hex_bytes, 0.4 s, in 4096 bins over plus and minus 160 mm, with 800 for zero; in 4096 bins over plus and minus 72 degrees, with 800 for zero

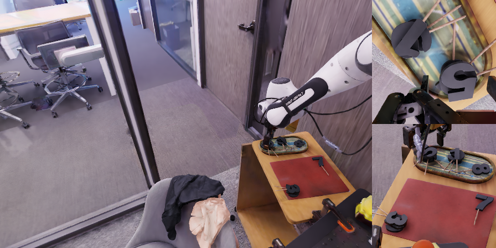R 328 806 780, 0 100 -1, -51 -1 -86, 78. Camera 839, -6 64 77, 100 10 0

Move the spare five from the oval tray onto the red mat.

8007F98008008008001F1
